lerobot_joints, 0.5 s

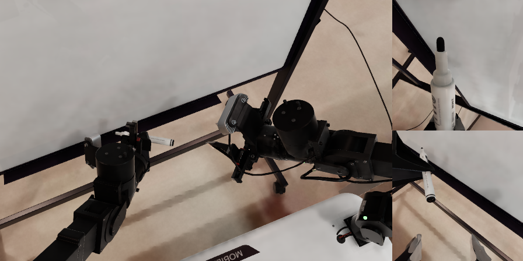R joints 40 63 33 3 -3 -3, 262 -64 150, 61 61 -50, 71 -71 0, 44. L joints -35 85 34 19 -5 -89, 338 79 92, 73 -42 -54, 45 -30 84, 14. Camera 27 72 763, 39 -14 -91, -36 -93 -1
{"right_j1.pos": 39.7, "right_j2.pos": 63.2, "right_j3.pos": 32.7, "right_j4.pos": 2.6, "right_j5.pos": -2.7, "right_j6.pos": -3.1, "right_grip.pos": 50, "left_j1.pos": -35.0, "left_j2.pos": 84.5, "left_j3.pos": 34.5, "left_j4.pos": 19.4, "left_j5.pos": -5.0, "left_j6.pos": -88.6, "left_grip.pos": 16}

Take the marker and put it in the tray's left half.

{"right_j1.pos": 37.8, "right_j2.pos": 56.8, "right_j3.pos": 32.3, "right_j4.pos": -4.2, "right_j5.pos": -2.2, "right_j6.pos": -2.9, "right_grip.pos": 56, "left_j1.pos": -26.9, "left_j2.pos": 87.0, "left_j3.pos": 32.3, "left_j4.pos": 21.5, "left_j5.pos": -4.6, "left_j6.pos": -90.5, "left_grip.pos": 0}
